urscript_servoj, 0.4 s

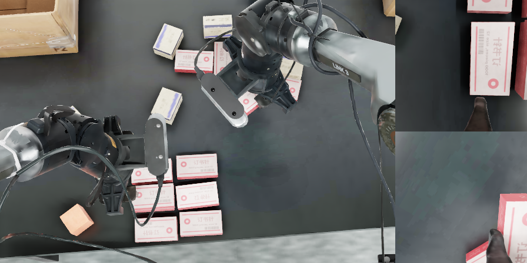R joints 35 118 -77 0 53 -91, 311 -74 76, 0 0 -100, 80 59 -1, 38. L joints -33 95 -35 -17 29 66, 183 131 66, 0 -15 -99, -100 -5 0, 55. Camera -3 -1 853, 31 3 -95, -3 -100 -4
servoj([0.6180, 2.0601, -1.3422, -0.0076, 0.9249, -1.5932]) # right
rq_move(158) # right
servoj([-0.5811, 1.6524, -0.6042, -0.2912, 0.5058, 1.1533]) # left
rq_move(113) # left

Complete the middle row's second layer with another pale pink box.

servoj([0.7684, 1.8439, -0.9831, 0.0017, 0.7789, -1.0857]) # right
rq_move(175) # right
servoj([-0.2628, 1.7792, -0.9364, -0.2862, 0.7179, 1.5200]) # left
rq_move(111) # left
